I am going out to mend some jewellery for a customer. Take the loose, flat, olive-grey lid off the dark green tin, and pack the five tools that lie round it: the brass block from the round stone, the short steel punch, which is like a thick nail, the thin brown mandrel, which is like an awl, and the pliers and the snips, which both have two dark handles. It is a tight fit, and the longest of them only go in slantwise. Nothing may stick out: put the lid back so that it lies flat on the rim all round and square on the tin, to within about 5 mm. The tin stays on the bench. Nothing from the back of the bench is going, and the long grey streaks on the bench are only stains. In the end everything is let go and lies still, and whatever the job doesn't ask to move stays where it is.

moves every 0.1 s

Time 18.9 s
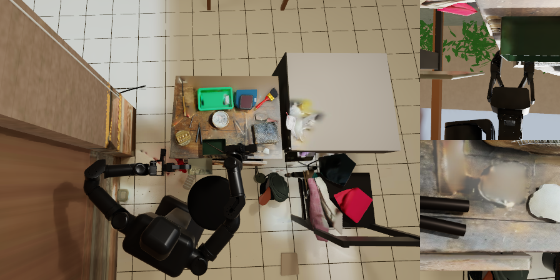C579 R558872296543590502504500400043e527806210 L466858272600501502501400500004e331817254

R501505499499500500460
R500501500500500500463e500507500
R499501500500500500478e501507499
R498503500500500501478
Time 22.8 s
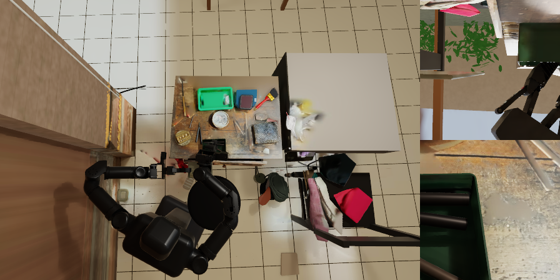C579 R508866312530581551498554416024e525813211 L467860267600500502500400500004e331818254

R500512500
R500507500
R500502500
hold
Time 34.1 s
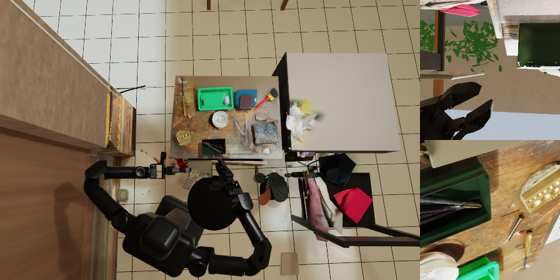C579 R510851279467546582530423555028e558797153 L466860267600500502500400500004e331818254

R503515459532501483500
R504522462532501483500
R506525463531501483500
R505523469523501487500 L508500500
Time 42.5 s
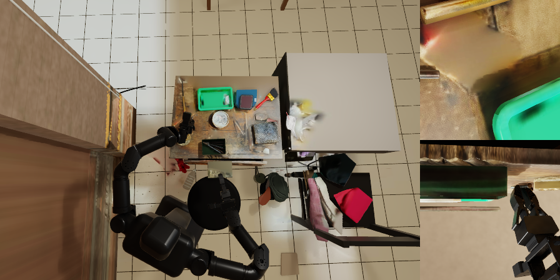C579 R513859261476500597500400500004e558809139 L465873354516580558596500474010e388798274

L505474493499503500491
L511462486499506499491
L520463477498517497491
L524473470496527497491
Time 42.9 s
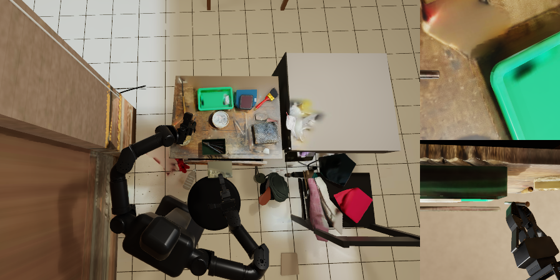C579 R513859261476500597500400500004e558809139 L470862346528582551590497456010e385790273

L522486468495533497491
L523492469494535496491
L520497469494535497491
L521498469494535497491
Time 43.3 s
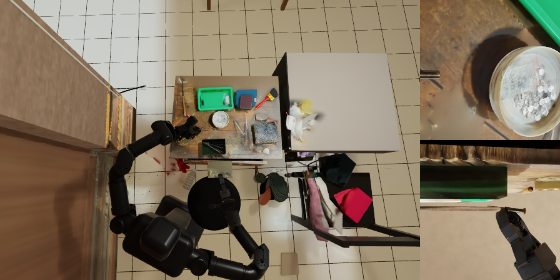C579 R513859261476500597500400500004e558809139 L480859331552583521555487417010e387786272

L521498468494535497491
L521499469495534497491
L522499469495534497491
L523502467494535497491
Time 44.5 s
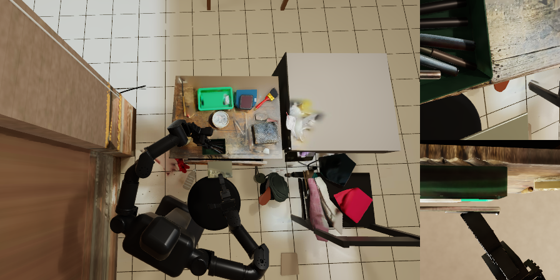C579 R513859261476500597500400500004e558809139 L498858304552577463475472407011e407793269

hold
hold
L501502495
L501503490
L501507487
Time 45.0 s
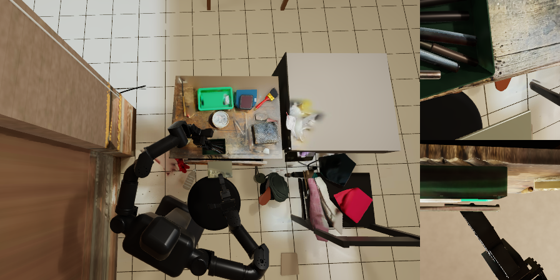C579 R513859261476500597500400500004e558809139 L498860302552577463475472407011e406793269

L501511487
L501515491
L500516496
L500515499
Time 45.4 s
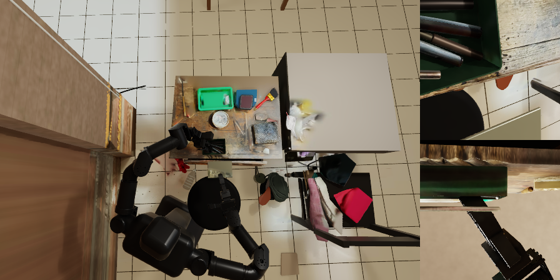C579 R513859261476500597500400500004e558809139 L499866299552577463475472407011e404795270

L500514501
L500514501
L500514500e498513502
L499509500e497510502
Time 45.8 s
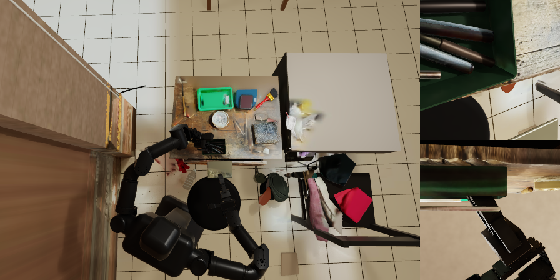C579 R513859261476500597500400500004e558809139 L499871299552577463475472407011e404798270

L501502499
hold
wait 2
L500499501500500500514
L500499501500500500507
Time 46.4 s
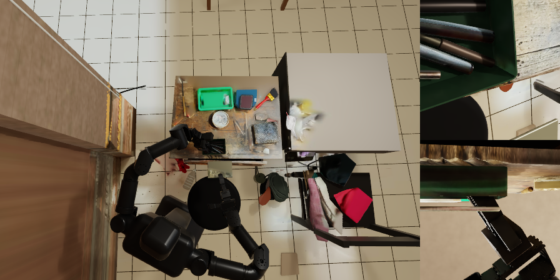C579 R513859261476500597500400500004e558809139 L499871299552577463475472407011e404799271

L500499500500500500505
L500500500
L500492500
L500484500
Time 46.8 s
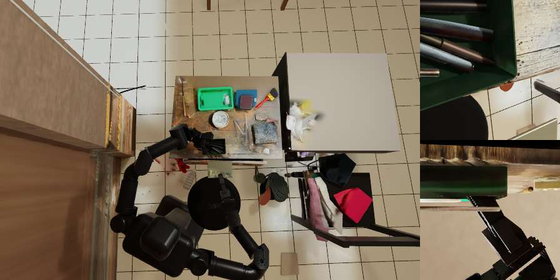C579 R513859261476500597500400500004e558809139 L498871299552577463475472407017e404799271

L501470500
L500461500
L485463506503494501500
L469469512505488502500
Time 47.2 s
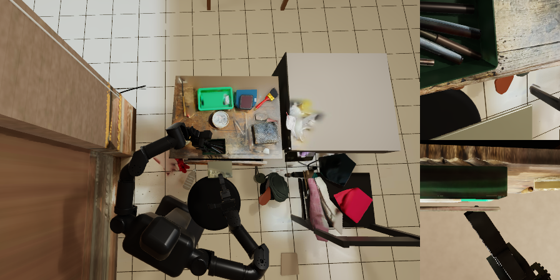C579 R513859261476500597500400500004e558809139 L494858301553578468482474405017e398790271

L454478515506485503500e442481505
L451484513507484503500e441487501
L450489512507483503509
L450490512507483504509
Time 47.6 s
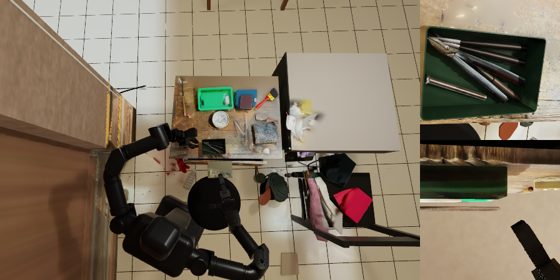C579 R513859261476500597500400500004e558809139 L474853308554583490508483402021e375785271

L448492513507483504524
L448494514507483504520
L448496514506483504536
L449497514506483503527
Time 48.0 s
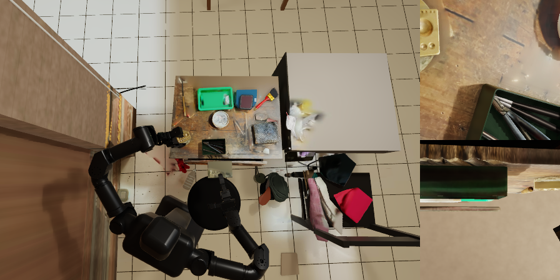C579 R513859261476500597500400500004e558809139 L452851315549586512534494406052e358784267

L460497511506486502530
L470499507504490502518
L485500502502495501511
L495500501
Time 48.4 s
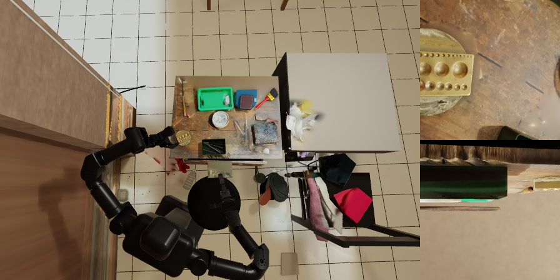C579 R513859261476500597500400500004e558809139 L442851318545586523546500411075e349785264

hold
hold
hold
L505506502
L509513504
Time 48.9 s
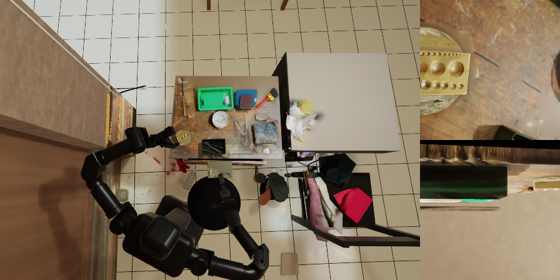C579 R513859261476500597500400500004e558809139 L444852319545586523545500411075e351786265

L514525507499501501500
L518532510
L519535509
L517535509
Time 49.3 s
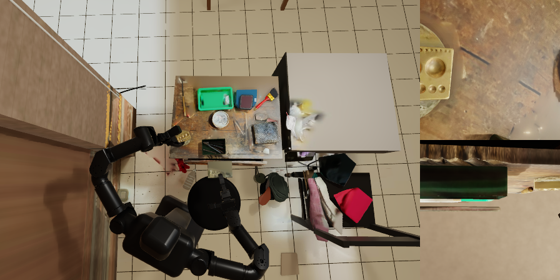C579 R513859261476500597500400500004e558809139 L451863323545586523545500411075e358789269

L511529506
L506524503
L503518502
L502517500
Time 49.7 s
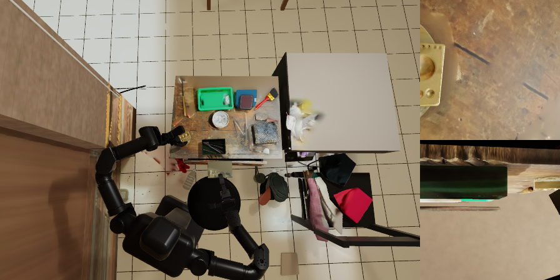C579 R513859261476500597500400500004e558809139 L454871324545587522545500411075e361792271

L501510500500500500460
L499505500500500500460
L499501500500500500460
L499501500500500501460
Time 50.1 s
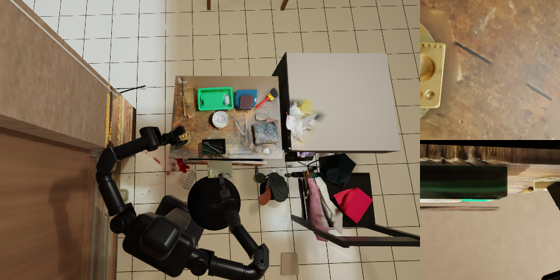C579 R513859261476500597500400500004e558809139 L454873324545586522545500411053e362793271

L499501500500500501460
L499501500500500500460
hold
hold
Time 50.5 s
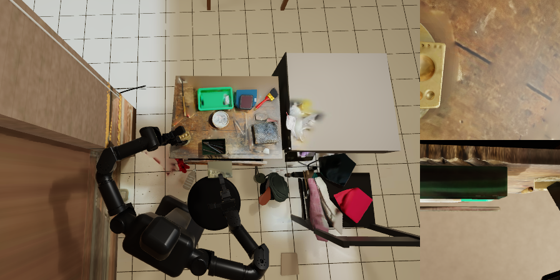C579 R513859261476500597500400500004e558809139 L454873324545586522545500411054e362793271

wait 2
L500494500
L500488500
L511470497500496500490
L524454496500493499490
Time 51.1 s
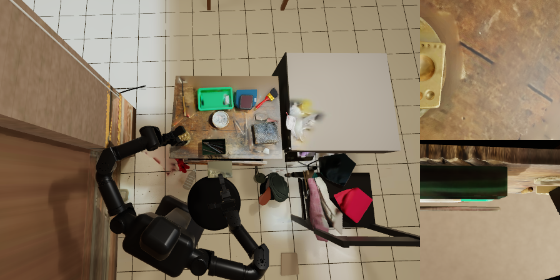C579 R513859261476500597500400500004e558809139 L455868323542588522549499413054e364791271

L541459494501484497490
L531479496502483497490
L535491489500478498490
L546494487499466498490
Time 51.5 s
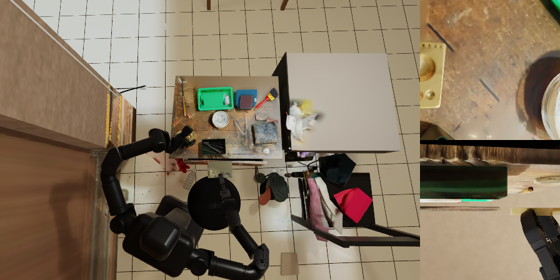C579 R513859261476500597500400500004e558809139 L466860321536586535570499428054e371789272

L559496480498462497490
L556500479498461497490
L556499480499462497490
L553499481499470497490
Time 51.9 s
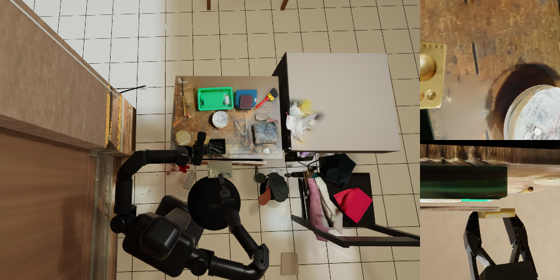C579 R513859261476500597500400500004e558809139 L491860313513586549598495483054e398793271

L549500484499477498490
L535499491500485498490
L526498493500492498490
L511498499500495499490
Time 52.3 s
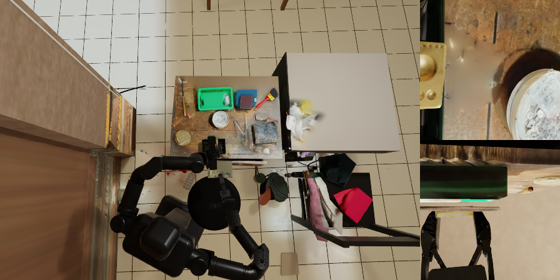C579 R513859261476500597500400500004e558809139 L504860308505587550600494502054e416797265

L505497499
L501497501
L501497501
L502497500
L502497500
L502497500
L501497500
L501497500
L501497500
L501497500
L501497500
L501497500
L501497500
L501497500
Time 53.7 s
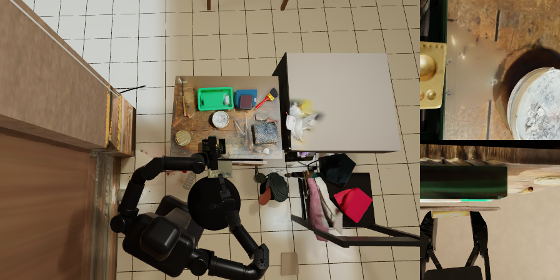C579 R513859261476500597500400500004e558809139 L504860308504587550600493503054e417797265

L501498501
hold
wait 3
L501503499
L501507498
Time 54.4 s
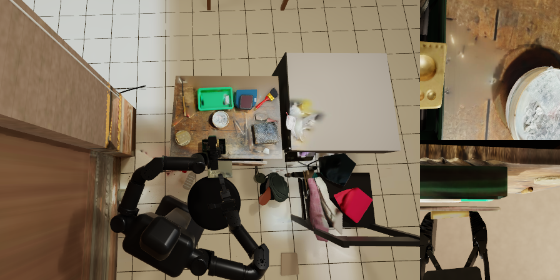C579 R513859261476500597500400500004e558809139 L505860309505586550600493503054e418797265

L500514498
L499519498
L499519499
L499516499
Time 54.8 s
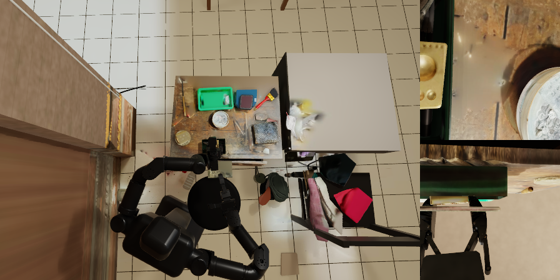C579 R513859261476500597500400500004e558809139 L505866308505586550600493503054e418800265

L499514500
L499513500e501512500
L499508500e501510500
L499504499
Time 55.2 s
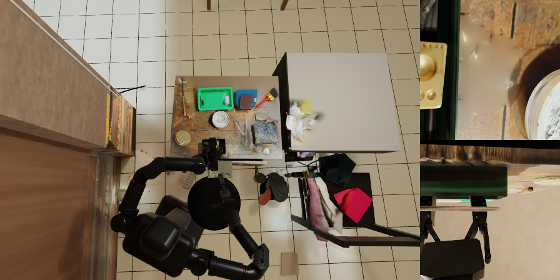C579 R513859261476500597500400500004e558809139 L505869308505586550600493503054e418803265

hold
hold
hold
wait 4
L500500500500500500514
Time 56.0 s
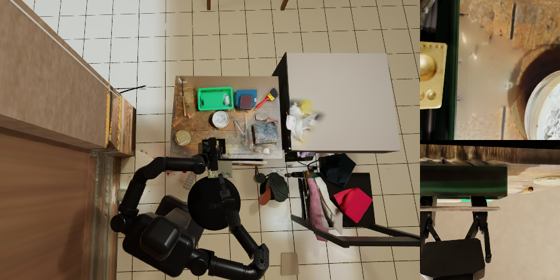C579 R513859261476500597500400500004e558809139 L505869308504586550600493503054e418803265

L500500500500500500508
L500500500500500500506
L499502500
L499494500
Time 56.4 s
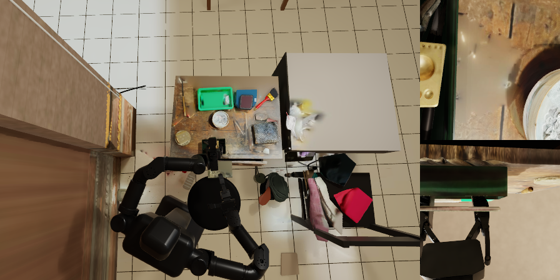C579 R513859261476500597500400500004e558809139 L505869308505586550600493503060e418802265

L500486500
L500472499
L499464498500502500500
L489466493500514501500
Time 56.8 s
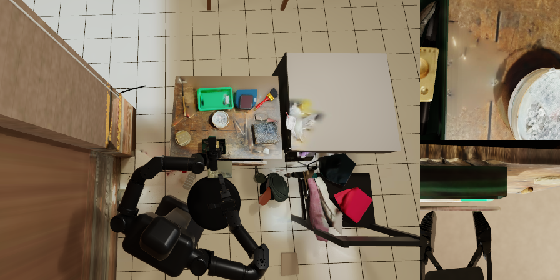C579 R513859261476500597500400500004e558809139 L504858307506586550600494499060e414797266

L479472487499524502500
L472480484499528503500
L473484481499530502500
L472487481499531502500
